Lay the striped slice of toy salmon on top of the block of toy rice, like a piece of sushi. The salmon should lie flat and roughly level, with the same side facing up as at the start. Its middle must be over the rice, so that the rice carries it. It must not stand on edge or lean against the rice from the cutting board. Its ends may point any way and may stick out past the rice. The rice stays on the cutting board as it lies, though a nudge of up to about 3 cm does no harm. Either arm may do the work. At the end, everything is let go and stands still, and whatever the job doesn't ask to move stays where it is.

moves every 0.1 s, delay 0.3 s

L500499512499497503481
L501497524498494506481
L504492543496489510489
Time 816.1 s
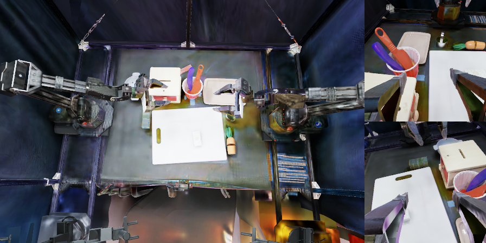C575 R530701326408538508512510599064 L486709336594533512514497401063

L506488556495487513500
L508490567493486517500
L509492572491485519500
L512497572489486521500
L513500572488488522500
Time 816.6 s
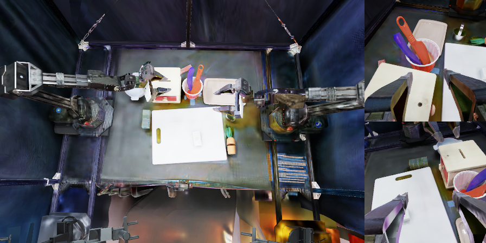C575 R530701326408538508512510599064 L487710354583551523529495404044

L516507571487491522500
L518512569486492522500
L522523561485495522500
L524531554484498522500
L525543538483501523500
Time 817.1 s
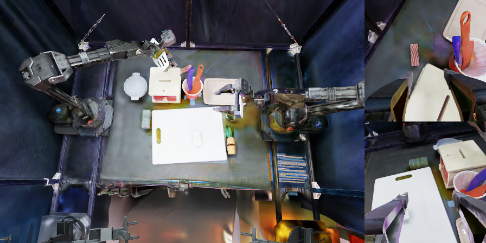C575 R530701326408538508512510599064 L492714382557579523547492412044

L525549525483503523500
L521543509485506520500
L517534500488507517500
L513519495494505509500
L512510493498503502500
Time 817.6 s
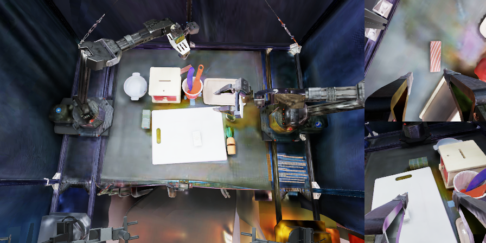C575 R530701326408538508512510599064 L501739400518598496551487415044

L511498493501502498500
L510489497502501496500
L508486498502501497500
L506487497
L506486497
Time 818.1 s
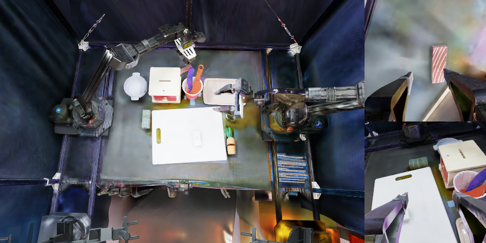C575 R530701326408538508512510599064 L503749399508599489550486414044

L506486497502501497500
L506486498502501497500
L504486499
L503489500
L501493501
L500496501
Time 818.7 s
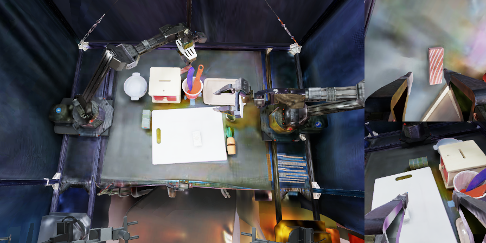C575 R530701326408538508512510599064 L505748398510599490549487414044

L501497501
hold
hold
hold
L500506497
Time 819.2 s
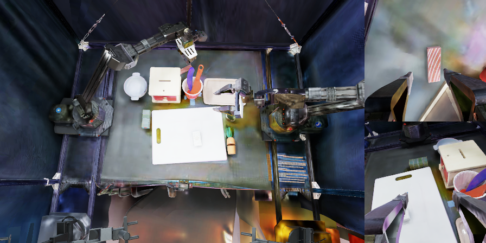C575 R530701326408538508512510599064 L505746398510599490548487414044

L501512494
L502518490
L502522487500500501500
L501523487
L500521489500500502500
L499517493
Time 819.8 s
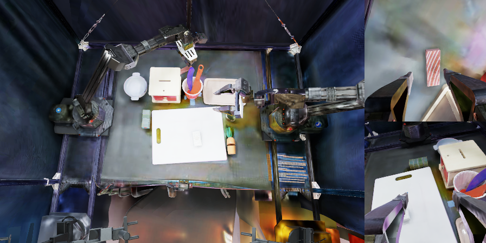C575 R530701326408538508512510599064 L506749397511599491548487414044

L498516496
L497513498
L496512498
L495511498
L495511498
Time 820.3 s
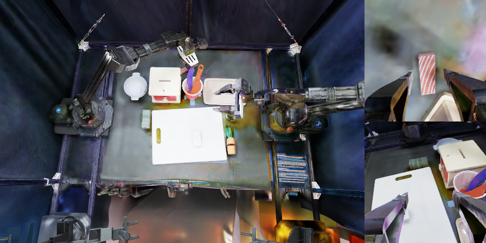C575 R530701326408538508512510599064 L507754394511599492548488413044

L495511498
L495511498
L497509498
L497508499
L498506499
L499503499
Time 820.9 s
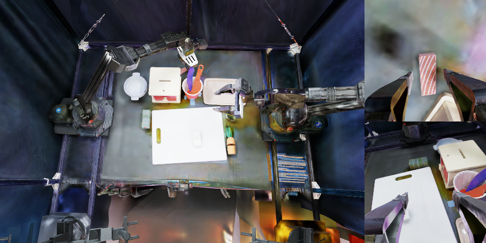C575 R530701326408538508512510599064 L506755394511599492549488413044

L499502500
hold
hold
hold
hold
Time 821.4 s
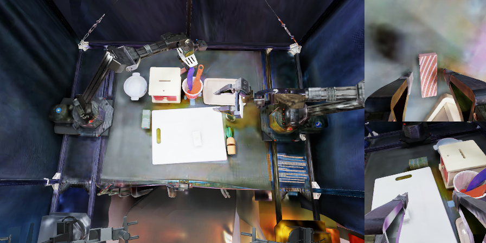C575 R530701326408538508512510599064 L506757393510599491549488414044

hold
L500501499501500500494
L500503500501500500494
L501501500500500500460
L501501499500500500461
L501500499500500499475
L501500499500500499476
L501501499500500500476
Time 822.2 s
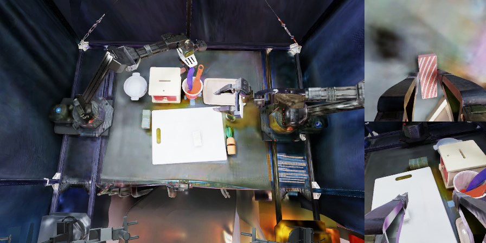C575 R530701326408538508512510599064 L506757394509599492549488413025

hold
L499491503
L498481507
L497465513
L497451519
L493435518
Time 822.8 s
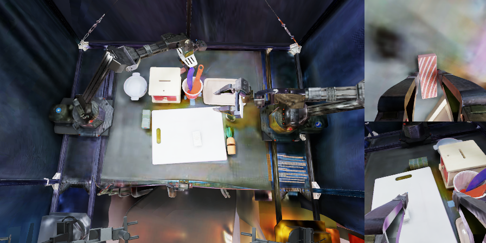C575 R530701326408538508512510599064 L505756393508599491549488413025

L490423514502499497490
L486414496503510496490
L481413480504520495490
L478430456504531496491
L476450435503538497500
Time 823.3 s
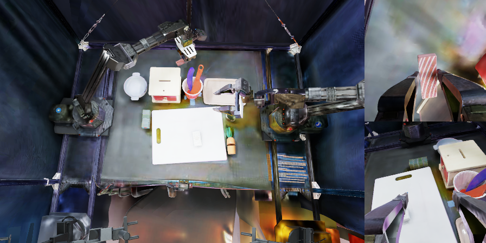C575 R530701326408538508512510599064 L501735396506599490546488412009

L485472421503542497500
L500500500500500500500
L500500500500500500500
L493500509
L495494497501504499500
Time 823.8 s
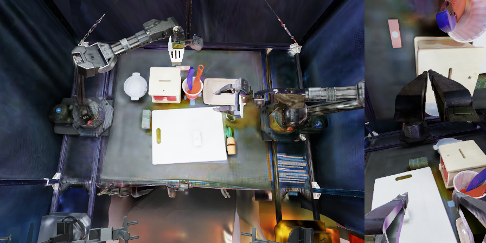C575 R530701326408538508512510599064 L495716374506599490502490401000

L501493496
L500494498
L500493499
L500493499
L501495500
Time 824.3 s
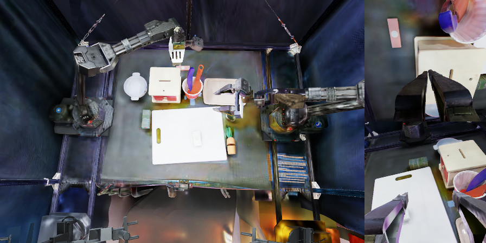C575 R530701326408538508512510599064 L492718378504599490505489401000

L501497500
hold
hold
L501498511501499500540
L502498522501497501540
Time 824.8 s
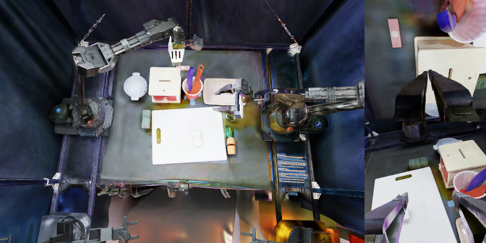C575 R530701326408538508512510599064 L492717377505599490504490401000

L507504539502493502540
L509515553503490503533
L513532554504487504520
L517546549504486504509
L518560531503488504500
L516566517503490503500
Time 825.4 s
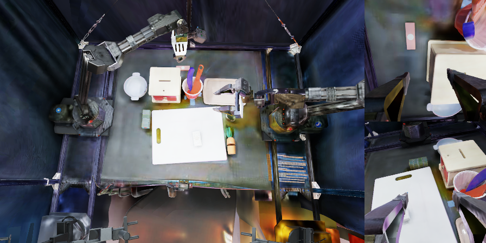C575 R530701326408538508512510599064 L496717389505600494510494401058

L511560506502494502500
L507553499501497501500
L503543495
L501535495
L499523497
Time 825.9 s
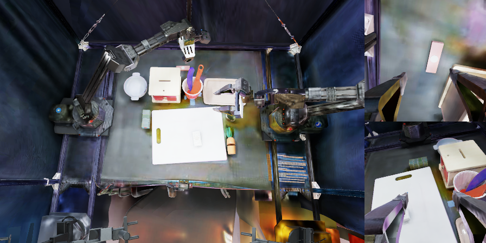C575 R530701326408538508512510599064 L503741399502600500524499403062

L498515499
L498510499
L498509499
L498509499
L498509499
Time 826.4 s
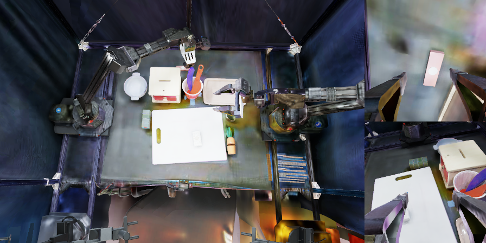C575 R530701326408538508512510599064 L504748398502600500524500403062

L498507500
L499504500
L499502500
hold
hold
